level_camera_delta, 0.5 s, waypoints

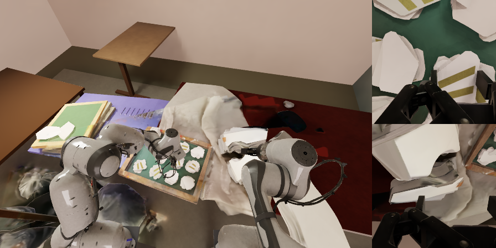R 314 693 385, 0 87 49, -100 -3 5, 89. L -82 1061 515, 0 100 -1, 10 1 99, 59. Camera 1094, 0 78 63, 100 1 0

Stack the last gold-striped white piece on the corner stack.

R500500500500500500501 L463467495500499500490
